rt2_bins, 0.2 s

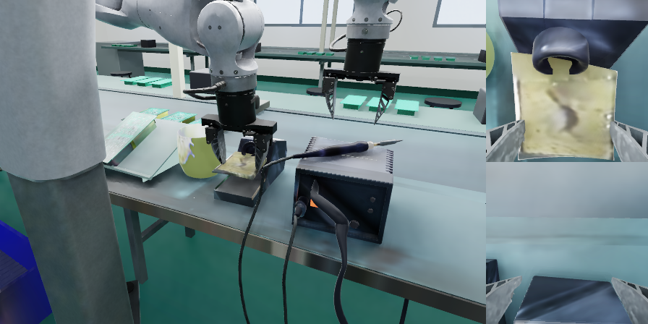R 378 -412 139, 0 -1 -100, -1 -100 1, 81. L 190 -239 63, 6 -1 -100, 2 -100 1, 68. Camera -305 -493 318, 82 41 -40, 44 -90 0

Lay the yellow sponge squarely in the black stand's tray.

0 128 128 128 128 128 128 0 127 127 120 128 128 128 66
